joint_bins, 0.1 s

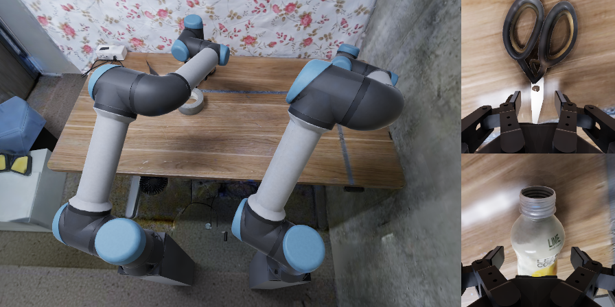R joints -208 -50 79 -94 -91 -2, 594 -418 53, -38 18 -91, -43 -90 0, 85. L joints -197 -32 51 -108 -90 -4, 833 132 35, 0 0 -100, -23 -97 0, 45. Camera -124 -50 947, 49 1 -87, 4 -100 1

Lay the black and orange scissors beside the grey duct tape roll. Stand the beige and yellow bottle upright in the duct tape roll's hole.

128 128 129 127 128 128 255 128 128 128 127 128 128 131
